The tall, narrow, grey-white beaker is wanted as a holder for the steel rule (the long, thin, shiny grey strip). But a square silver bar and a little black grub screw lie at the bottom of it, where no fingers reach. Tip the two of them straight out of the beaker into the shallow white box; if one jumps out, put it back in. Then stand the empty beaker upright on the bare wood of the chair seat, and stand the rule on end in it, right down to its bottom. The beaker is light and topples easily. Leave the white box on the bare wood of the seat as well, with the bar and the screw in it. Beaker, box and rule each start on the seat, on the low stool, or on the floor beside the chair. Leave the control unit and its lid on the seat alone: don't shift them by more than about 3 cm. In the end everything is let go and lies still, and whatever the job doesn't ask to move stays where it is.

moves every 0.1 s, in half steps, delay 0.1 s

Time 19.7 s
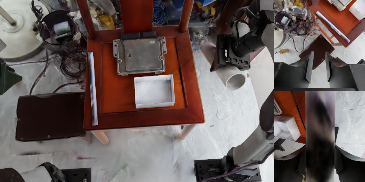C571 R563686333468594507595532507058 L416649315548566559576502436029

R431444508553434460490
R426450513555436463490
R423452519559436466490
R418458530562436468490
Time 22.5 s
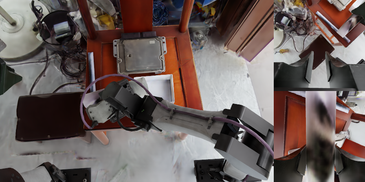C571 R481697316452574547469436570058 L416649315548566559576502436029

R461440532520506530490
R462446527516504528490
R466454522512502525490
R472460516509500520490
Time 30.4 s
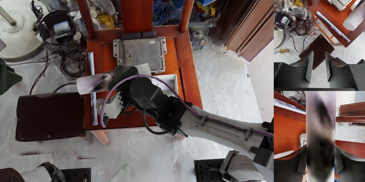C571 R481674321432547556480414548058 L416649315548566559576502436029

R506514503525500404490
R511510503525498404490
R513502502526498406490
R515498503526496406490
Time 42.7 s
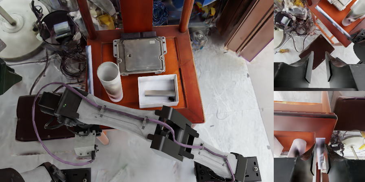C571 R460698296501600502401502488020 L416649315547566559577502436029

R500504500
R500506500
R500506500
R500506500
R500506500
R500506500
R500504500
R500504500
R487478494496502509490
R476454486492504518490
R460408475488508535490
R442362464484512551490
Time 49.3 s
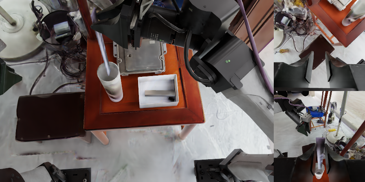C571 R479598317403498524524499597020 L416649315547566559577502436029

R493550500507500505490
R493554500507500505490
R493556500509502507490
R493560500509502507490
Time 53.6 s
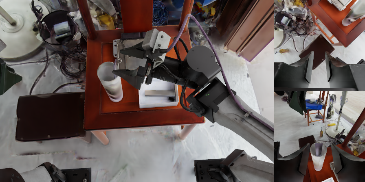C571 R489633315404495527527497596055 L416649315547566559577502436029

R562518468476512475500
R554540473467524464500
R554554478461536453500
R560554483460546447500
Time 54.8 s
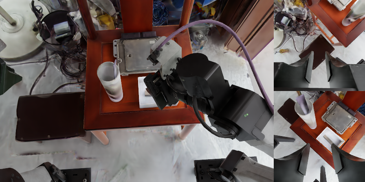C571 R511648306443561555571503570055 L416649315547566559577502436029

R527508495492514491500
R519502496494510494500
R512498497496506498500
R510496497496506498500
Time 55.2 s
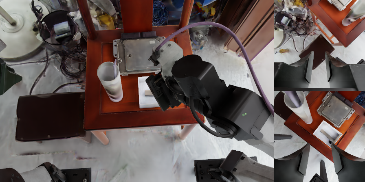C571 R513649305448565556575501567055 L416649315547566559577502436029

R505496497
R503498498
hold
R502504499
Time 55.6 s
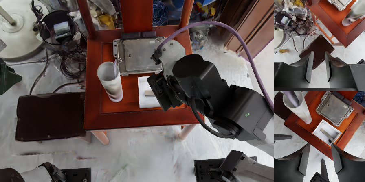C571 R514649305450565557576502565055 L416649315547566559577502436029

hold
hold
hold
hold
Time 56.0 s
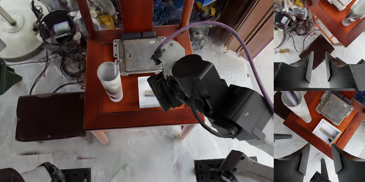C571 R514649305450566556576502565055 L416649315547566559577502436029

hold
hold
hold
hold
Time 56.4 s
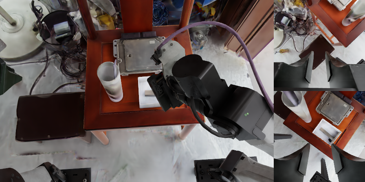C571 R514649305450566556576502565055 L416649315547566559577502436029

hold
hold
hold
hold
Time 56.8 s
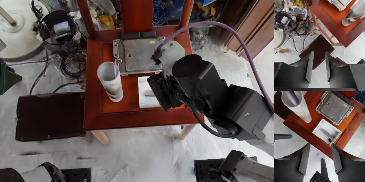C571 R514649305450566556576502565055 L416649315547566559577502436029

hold
hold
hold
hold
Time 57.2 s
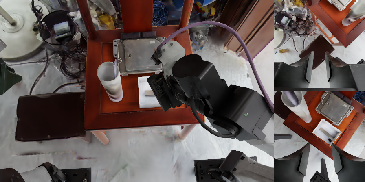C571 R514649305450566556576502565055 L416649315547566559577502436029

done
